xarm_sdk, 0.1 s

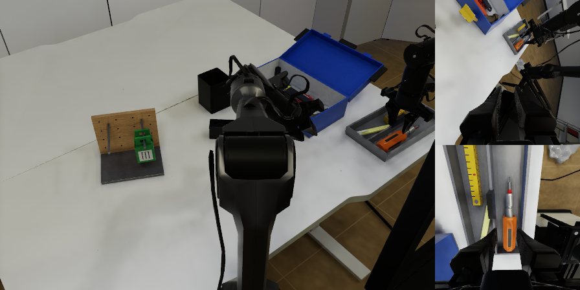R 217 -375 66, -1 -6 -100, -100 -1 1, 35. L 222 -10 211, -15 -66 -73, -55 -56 62, 23. Camera -230 524 803, 61 -41 -68, -56 -83 0
right.set_servo_cartesian([217.0, -375.0, 66.0, 179.2, -3.4, -89.4])
right.set_gripper_position(299)
left.set_servo_cartesian([222.4, -9.9, 211.5, 139.7, -16.2, -30.9])
left.set_gripper_position(194)

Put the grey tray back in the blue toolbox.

right.set_servo_cartesian([241.4, -401.2, 84.1, 179.9, -17.7, -89.6])
right.set_gripper_position(228)
left.set_servo_cartesian([222.2, -10.0, 211.4, 139.7, -16.2, -30.9])
left.set_gripper_position(205)
